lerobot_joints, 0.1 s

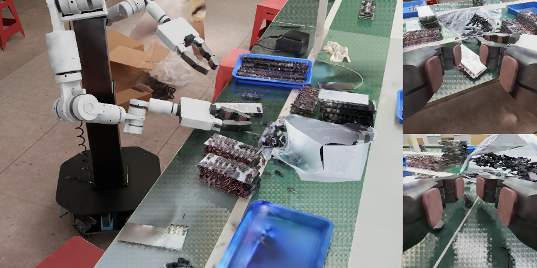R joints 96 -63 -135 -75 103 -39 -62, 609 -388 37, 97 -9 -24, -10 -99 -4, 33. L joints -80 -101 159 -111 28 56 -13, 492 -157 172, 58 -67 -46, -76 -64 -4, 45. Torso joints 349. Base. Camera 198 -2036 1131, 11 82 -56, 99 -13 0
{"right_j1.pos": 96.3, "right_j2.pos": -63.3, "right_j3.pos": -135.5, "right_j4.pos": -74.9, "right_j5.pos": 103.4, "right_j6.pos": -38.9, "right_j7.pos": -62.2, "right_grip.pos": 33, "left_j1.pos": -80.0, "left_j2.pos": -100.8, "left_j3.pos": 159.0, "left_j4.pos": -111.4, "left_j5.pos": 28.4, "left_j6.pos": 56.0, "left_j7.pos": -13.2, "left_grip.pos": 44, "t1.pos": 349.0, "forward.pos": 0.0, "left.pos": 0.0, "turn_left.pos": 0.0}

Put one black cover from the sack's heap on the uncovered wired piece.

{"right_j1.pos": 96.8, "right_j2.pos": -62.3, "right_j3.pos": -136.5, "right_j4.pos": -74.4, "right_j5.pos": 102.0, "right_j6.pos": -38.8, "right_j7.pos": -59.8, "right_grip.pos": 32, "left_j1.pos": -80.0, "left_j2.pos": -100.8, "left_j3.pos": 159.0, "left_j4.pos": -111.4, "left_j5.pos": 28.4, "left_j6.pos": 56.0, "left_j7.pos": -13.2, "left_grip.pos": 46, "t1.pos": 349.0, "forward.pos": 0.0, "left.pos": 0.0, "turn_left.pos": 0.0}
